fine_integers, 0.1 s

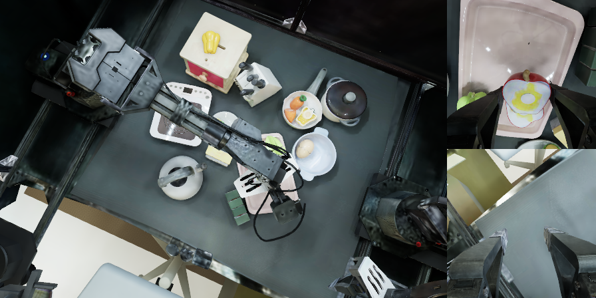R -230 -310 171, -48 32 -82, 57 82 -1, 41. L -52 -80 52, -4 -13 -99, -77 63 -6, 46. Camera -120 8 721, 14 6 -99, 40 -92 0
-23002,-31012,17095,-7618,-24229,-2246,4113,-5231,-7999,5191,12981,-27556,1604,4627

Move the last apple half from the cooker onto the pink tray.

-23001,-31009,17097,-7610,-24232,-2258,4182,-6167,-10769,5162,13414,-27248,1990,4154
